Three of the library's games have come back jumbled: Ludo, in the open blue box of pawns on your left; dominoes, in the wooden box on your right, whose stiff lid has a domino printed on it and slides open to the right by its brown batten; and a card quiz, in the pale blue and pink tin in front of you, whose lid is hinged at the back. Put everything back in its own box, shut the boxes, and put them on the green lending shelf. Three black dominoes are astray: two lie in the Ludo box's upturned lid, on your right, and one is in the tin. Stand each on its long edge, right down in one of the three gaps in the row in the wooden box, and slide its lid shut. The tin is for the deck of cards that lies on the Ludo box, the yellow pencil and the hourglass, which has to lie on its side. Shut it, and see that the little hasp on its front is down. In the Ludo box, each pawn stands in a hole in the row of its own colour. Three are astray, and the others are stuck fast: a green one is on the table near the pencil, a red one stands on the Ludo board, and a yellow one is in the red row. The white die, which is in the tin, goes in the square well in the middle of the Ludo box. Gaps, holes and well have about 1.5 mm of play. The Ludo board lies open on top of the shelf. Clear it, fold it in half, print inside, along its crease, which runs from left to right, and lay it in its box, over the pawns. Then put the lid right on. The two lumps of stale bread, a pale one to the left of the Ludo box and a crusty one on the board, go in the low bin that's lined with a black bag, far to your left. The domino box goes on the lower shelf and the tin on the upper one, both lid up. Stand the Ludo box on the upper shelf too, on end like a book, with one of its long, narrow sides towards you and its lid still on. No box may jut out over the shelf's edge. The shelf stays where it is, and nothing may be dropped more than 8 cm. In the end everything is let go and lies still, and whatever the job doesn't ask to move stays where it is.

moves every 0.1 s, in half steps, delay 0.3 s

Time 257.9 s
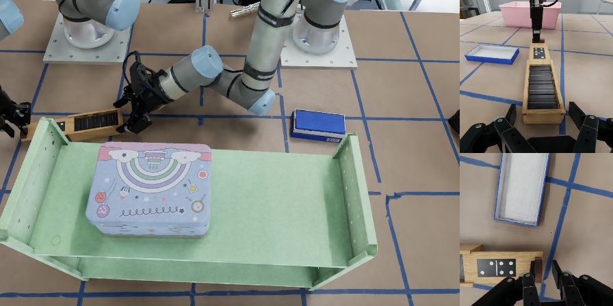C560 R372693368500600500403500477030 L428697382418553480477500597083

L494504499500500500460
hold
L503498500500500500460
L504498502500500500460
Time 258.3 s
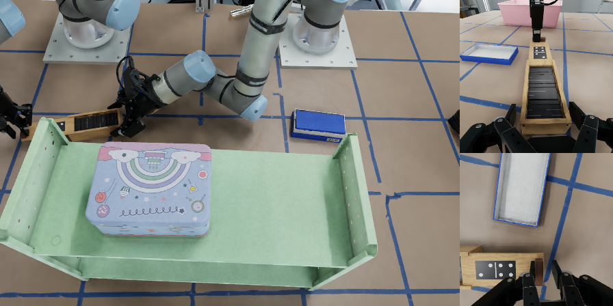C560 R372694368500600500403500477030 L424700381418553480476500597078

L504496502500500500460
L504498502500500500460
L503498500
hold
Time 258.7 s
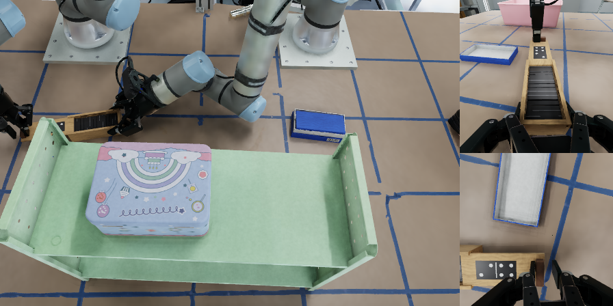C560 R372695368501600500403500477030 L424700381418553480476500597063

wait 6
R522498505
R547500511
R574500518
R591500524
R601500526
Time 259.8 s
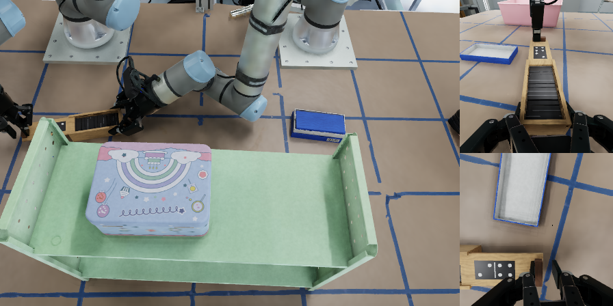C560 R372694368500600500403500477030 L424700381418553480476500597063

R607500527
R608502528
R608502528
R598502526
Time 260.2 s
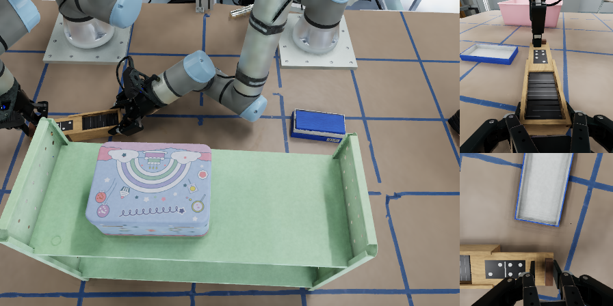C560 R382694371500600500403500477030 L424700381418553480476500597063

R589502524
R569502519
R553502514
R534502511
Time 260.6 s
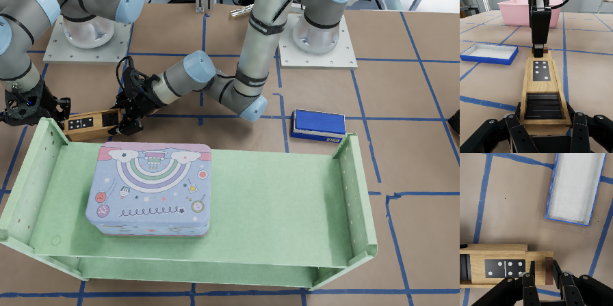C560 R395694374500600500403500477030 L424700381418553480476500597063

R521502506
R512502506
R507502502
R504502502
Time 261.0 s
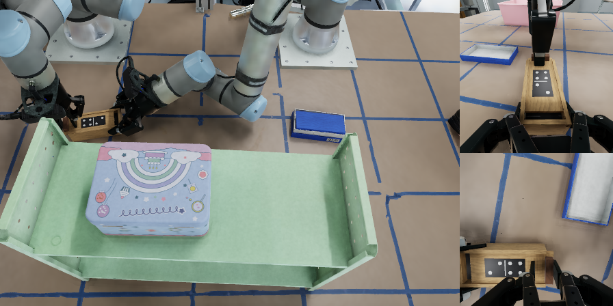C560 R401694375500600500403500477030 L424700381418553480476500597063

hold
hold
hold
hold
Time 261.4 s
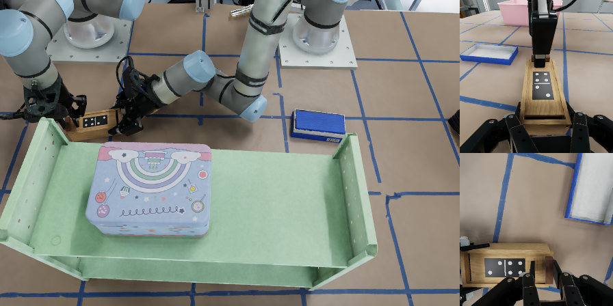C560 R403694376500600500403500477030 L424700381418553480476500597063

hold
R501498502
R503496500
R503496500
R503496500
hold
R500496497
R500496497
R497498497
hold
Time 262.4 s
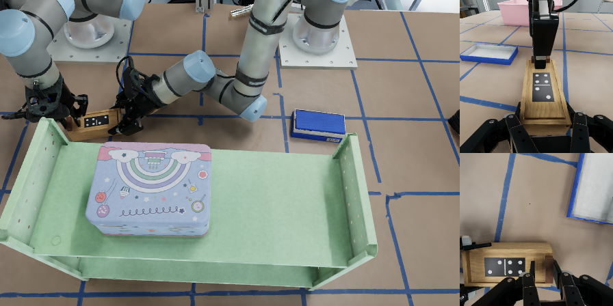C560 R403694376501600500403501477030 L424700381418553480477500597063

hold
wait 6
R504502502
R507502502
R507502502
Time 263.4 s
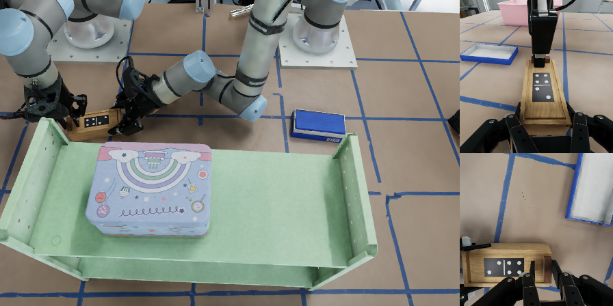C560 R403694376500600500403500477030 L424700381418553480476500597063

R505502503
R504500502
hold
hold
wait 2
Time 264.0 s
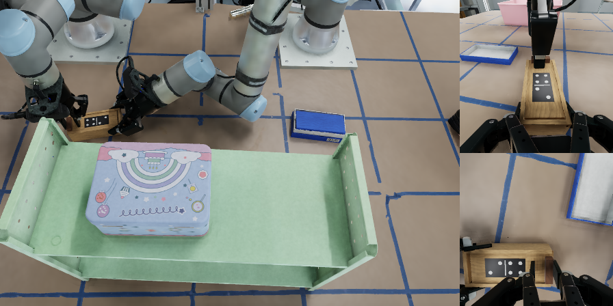C560 R403694376500600500403500477030 L424700381418553480476500597063

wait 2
R493478498
R487458497
R475448479482504499540
R464442462463510496540
R448468436434516492540 L521484504
R436494418412522489540 L542470507500498500490
R428514404397524488540 L585458493500480500490
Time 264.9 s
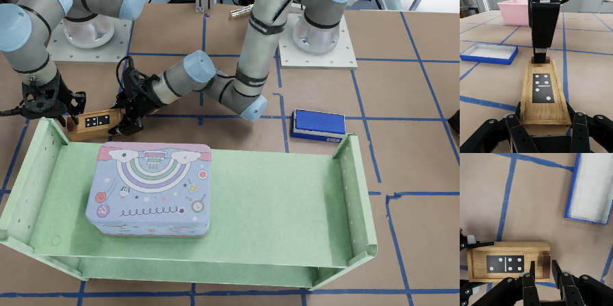C560 R402690375501600498403500477030 L424700381418553480476500597063

R428524404397524488527 L620452477500462500490
R440518425413520491518 L605460477500464500490
R448516436423518490518 L630458464500448500490
R453514445430516493500 L650456456500438500490
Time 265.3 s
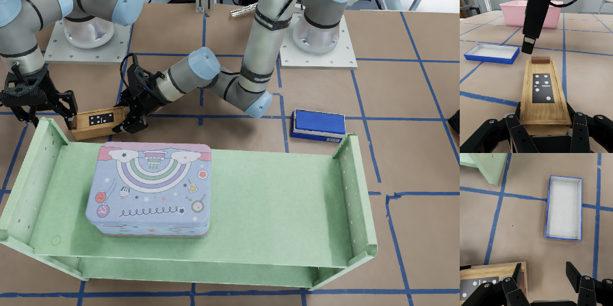C560 R396689366504594467401499486070 L429697381418553478474500597063

R466508461448512496500 L675452446500426500490
R478504476465508498500 L695448440500418500490
R487500487480504498500 L706444436498414501490
R493500495489502499500 L713444436498412501490
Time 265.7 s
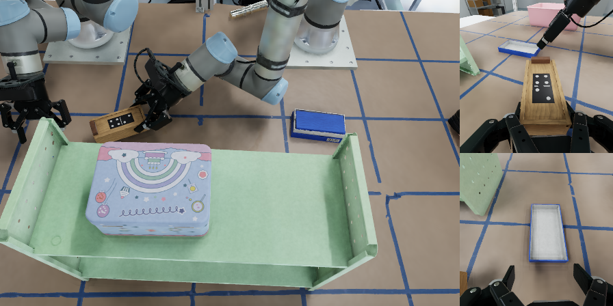C560 R389692357504579439400499494088 L444692377425554462455500589063

R497500497 L716442436498410501490
L717442435498410501490
L719442436500408500490
L719442436500408500490
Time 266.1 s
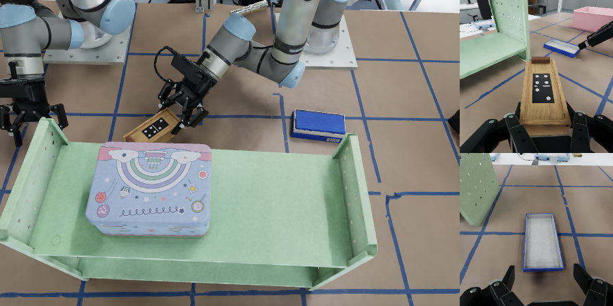C560 R387692355503571430400500496088 L468686369442554438427500568063

L712446431500412500490
L705450426500414500490
L661466403500434500490
L616482380500452500490
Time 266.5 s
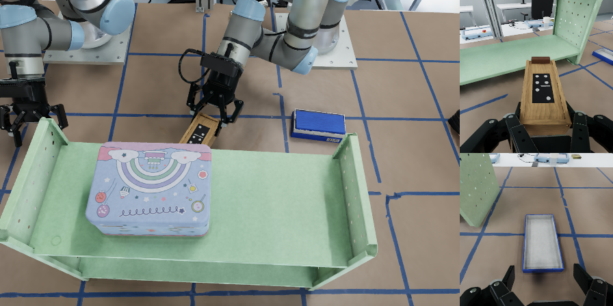C560 R387692355503570429400500496088 L494679361469554421407500536063

L570496358500470500490
L538508343499484498490
L519518336500492500490
L508522332
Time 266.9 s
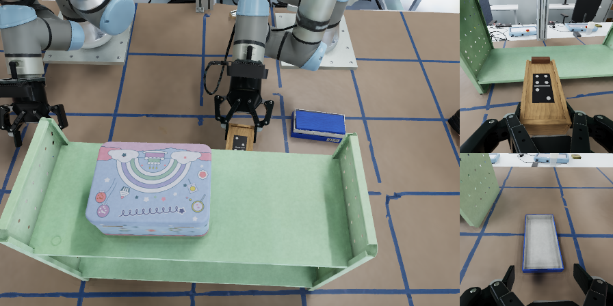C560 R387692355503570429400500496088 L514675350494554416400500508063

L503526338
L501528345
L499536372
L499542398
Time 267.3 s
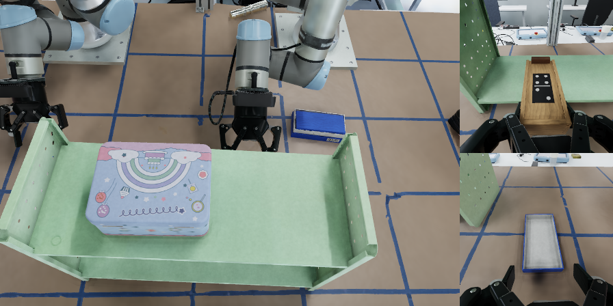C560 R387692355503571429400500496088 L517676331498554416400500502063

L500534433
L500526459
L501516479500500500517
L501510489500500500517
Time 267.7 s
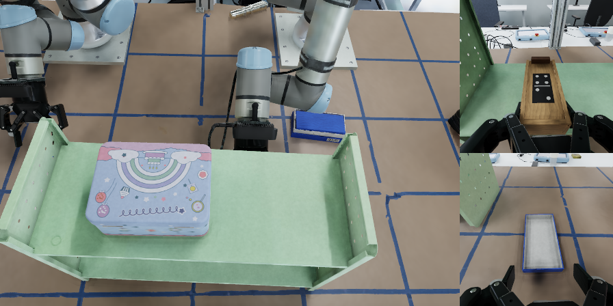C560 R387692355503571429400500496088 L517680315498554416400500502063

L501506494500500500517
L500504497500500500517
L502502499500500500517
hold
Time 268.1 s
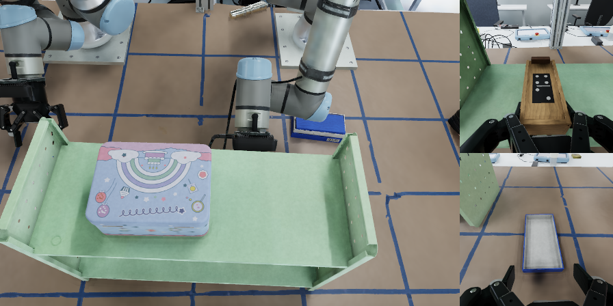C560 R387692355503571429400500496088 L517682311498554416400500502063

hold
hold
hold
hold
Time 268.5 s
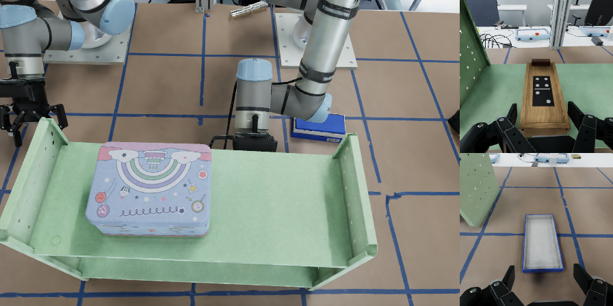C560 R387692355503571429400500496088 L518682311498554416400500502080

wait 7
L500494526
L500490551
L501484587
L502480614
L529486634510522487500
L553494645521542475500
L585506650534570460500
L609516651544590449500
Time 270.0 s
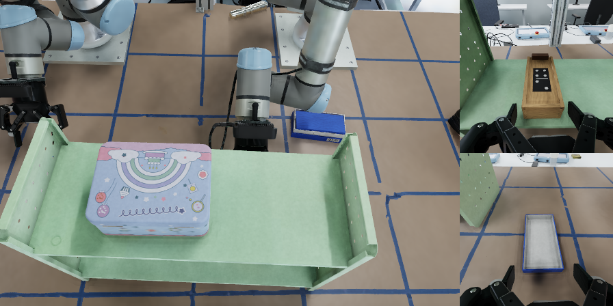C560 R387692355503571429400500496088 L518681320498554416400500503080

L625522651552604443500
L632526653555614440500
L637526654556618439500
L641526656559620439500
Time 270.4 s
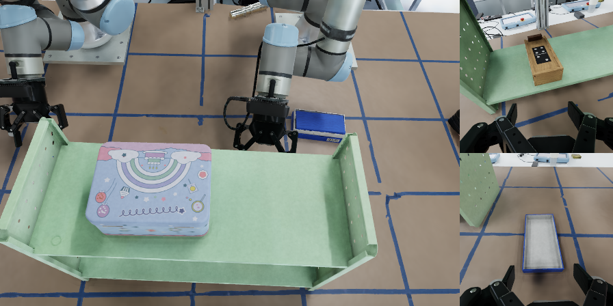C560 R387692355503571429400500496088 L527681337488566426405514528080

L647526659562624437500
L652526665562628434500
L651522661564626436500
L647520656562622437500
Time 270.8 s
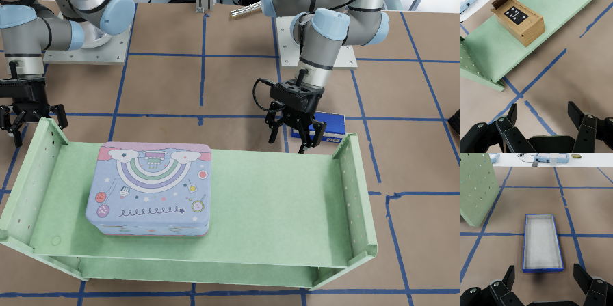C560 R387692355503571429400500496088 L543684353479584450431524569080

L628516636554606446500
L608512611544588456500
L573506575530560470500
L546502545519536482500
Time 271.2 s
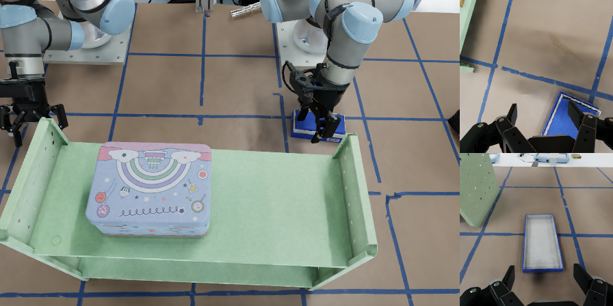C560 R387692355503571429400500496088 L560688371487597482478515596080

L526500523511520491500
L513500510505508496500
L505498503
L503498500
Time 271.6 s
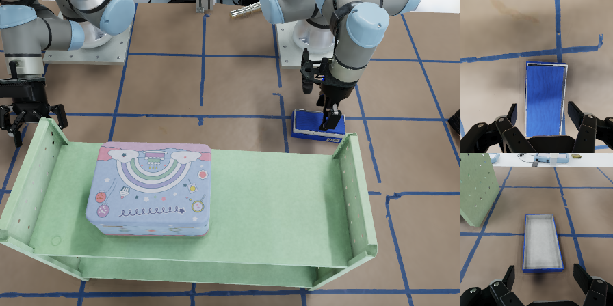C560 R387692355503571429400500496088 L570689381499600499508501600080

hold
hold
hold
hold
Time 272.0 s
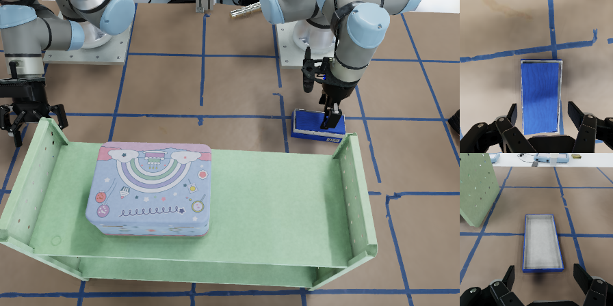C560 R387692355503571429400500496088 L571689382500600500511500599080

L499516498
L502532499
L500538500
L500540503
L500530503
L500520503
L500514503502500499480
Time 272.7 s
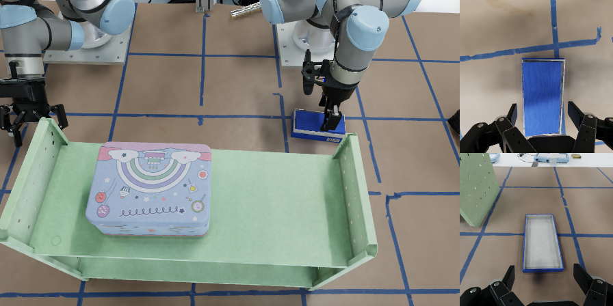C560 R387692355503571429400500496088 L571691382500600500510500599080

L498508501502500499480
L498506501500500500480
L497502503
L498500501500500500489
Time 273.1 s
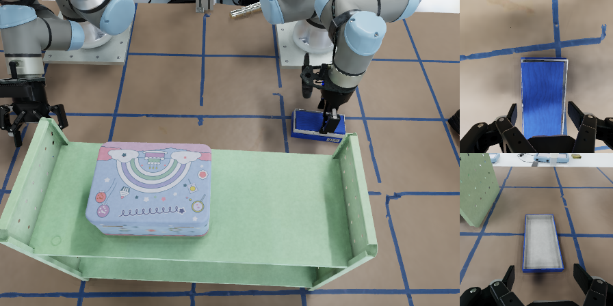C560 R387692355503571429400500496088 L572694382500600500510500599080

hold
hold
hold
hold
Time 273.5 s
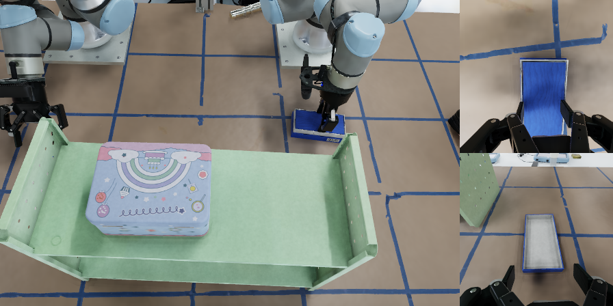C560 R387692355503571429400500496088 L571695382500600500510500599060

hold
hold
hold
L502500499500500500512
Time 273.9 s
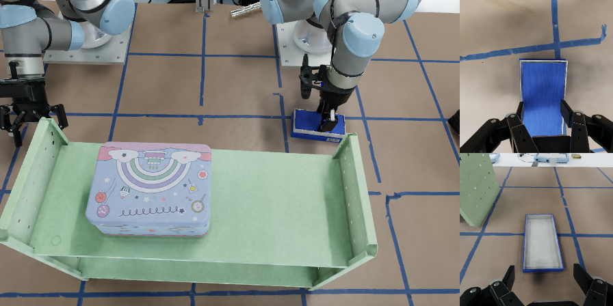C560 R387692355503571429400500496088 L571695382500600500510500599060

L500500500500500500512
L500500500500500500512
L500502500500500500512
L500502500500500500505
hold
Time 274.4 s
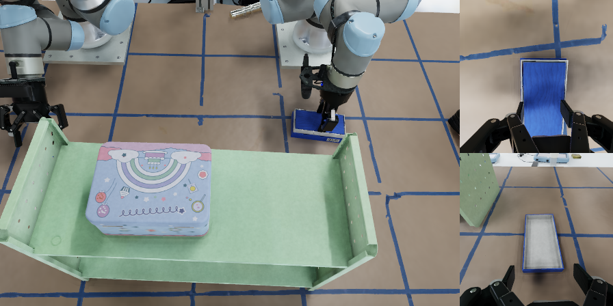C560 R387692355503571429400500496088 L571694382500600500510500599064

hold
hold
hold
hold
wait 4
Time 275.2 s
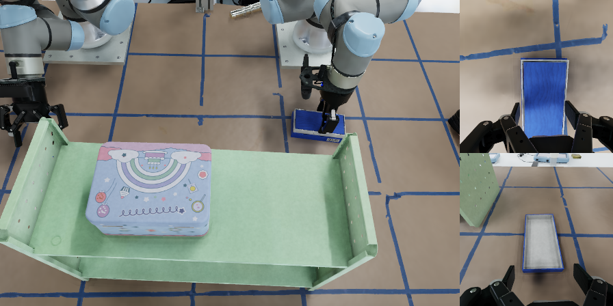C560 R387692355503571429400500496088 L571695382500600500510500599072

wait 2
R499516486
R499532470
R500544459
R501552450
R502552452
R502550452
R502538465
R501526476
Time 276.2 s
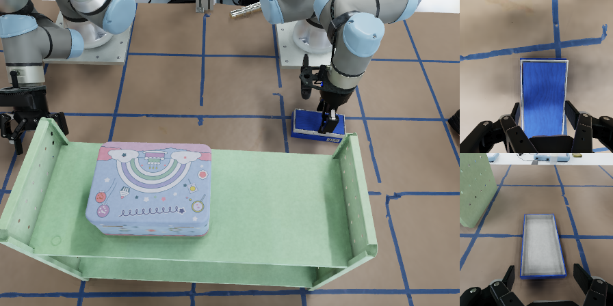C560 R387697350503570429400500496088 L571695382500600500510500599072

R501516486502498499460
R501508494502498499460
R500506497502498499460
R502504499
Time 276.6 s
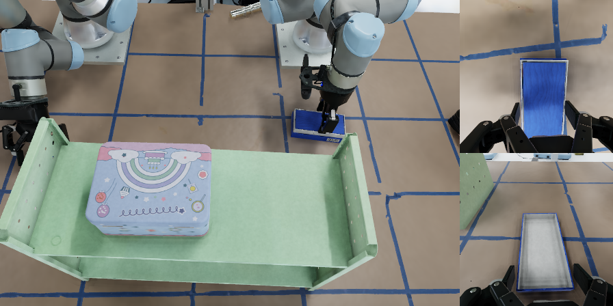C560 R387701346503570429400500496088 L571695382500600500510500599072

R501502502500500500460
R501502502500500500460
R500502503500500500460
hold
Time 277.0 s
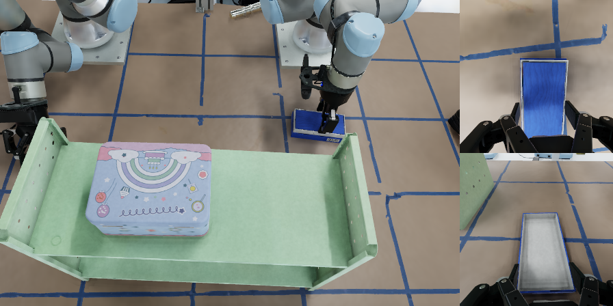C560 R387702345503571429400500495076 L571695382500600500510500599072

hold
R500502503
R500502503
R500502503
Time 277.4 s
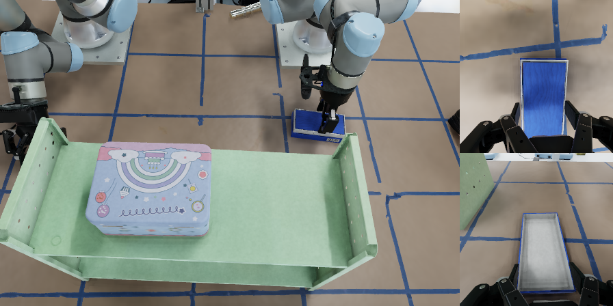C560 R387702345503570429400500495076 L571695382500600500510500599072

R500502503
R501502504
R501502504
R501502504
R501502504
R500502503
R500502503
R500502503
R501502504
R501502504
R501502504
R501502504
R500474503 L498472501
R500446503 L498444501
R521424529508512475490 L453424497504504520516
R544408554514524450490 L408410492509506539516
R592404569524538419490 L361406487512510560516
R633404575535548397490 L327402483516512574516
R667402573542554384490 L307400481517512581507
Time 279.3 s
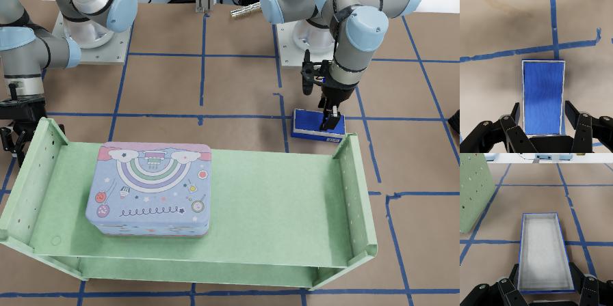C560 R388697346505571430400503496076 L570690382498600500511500599072

R688402570549558376490 L299398480518514586500
R701400567553560375490 L293398480519512590500
R704398564556560375490 L292396478519514590500
R705396563564558379490 L292396478519512590500
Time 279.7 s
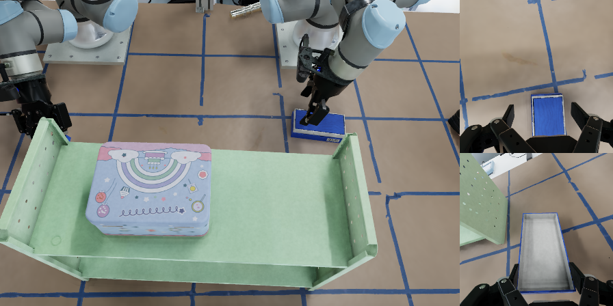C560 R402686353522574437410540516076 L551678380471595507516498599088

R705396563571556384490 L293396477519512590500
R704396561582552388490 L303400479518512586500
R704398561591550393490 L313406479517512581500
R704398561599544397490 L341420482515510570500
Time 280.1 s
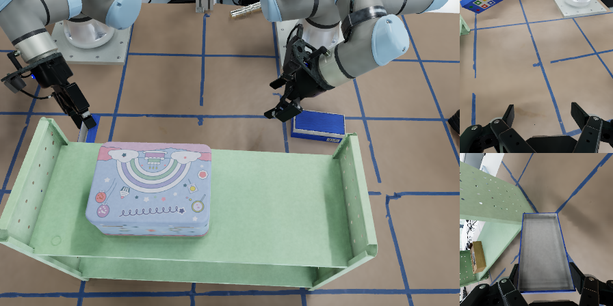C560 R426674361546570445448571548076 L526666377439577517523497597088

R702398563604542400490 L365432483514508558500
R696400560604536406490 L407454487510504541500
R689402558602534410490 L442472493507502525500
R660418551588528424490 L468486495504502515500
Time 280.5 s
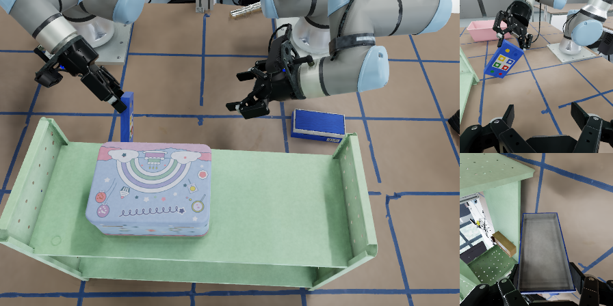C560 R451662368567561457494561579076 L503655375418551525529499596088

R635430543572522436490 L486494499502500506500
R592452531550514457490 L492498499
R558470520531508472490
R531484513516504485490
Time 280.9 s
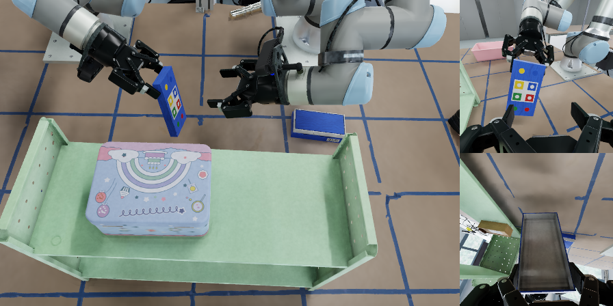C560 R473651374582548469523521595076 L495650374412539528530500595088

R513492507507502492490
R507496505
R503498503
hold
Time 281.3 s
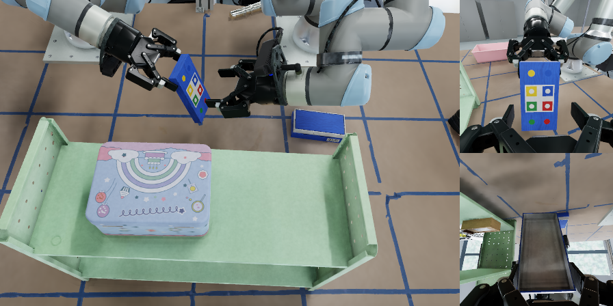C560 R482646377587541473529501596076 L494650374412538528530500595088

hold
hold
hold
hold
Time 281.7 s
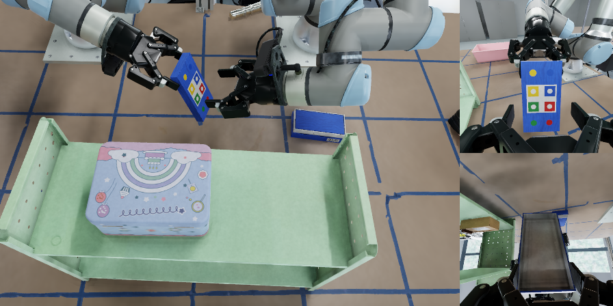C560 R483646377588539473530500596076 L494650373412538528530500595088

L485510507501500502500
L469522512503498500500
L454528517
L445530518
L443528518
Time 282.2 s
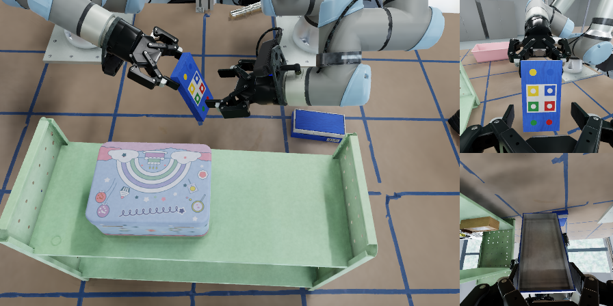C560 R483646377588539473530500596076 L493651374412538528530500595088

L444526517
L456518512
L471512508
L484506505501500502460
